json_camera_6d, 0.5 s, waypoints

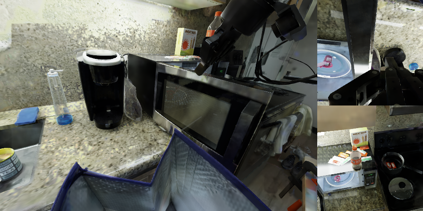R 109 -94 354, -41 60 68, -73 23 -65, 0. Camera 365, 7 -90 -43
{"arm": {"position": [0.109, -0.094, 0.354], "rotation": [0.548, 0.762, -0.344, -0.727, 0.231, -0.647], "gripper": 0.000}}

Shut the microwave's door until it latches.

{"arm": {"position": [0.110, -0.066, 0.352], "rotation": [0.579, 0.753, -0.313, -0.701, 0.263, -0.663], "gripper": 0.000}}
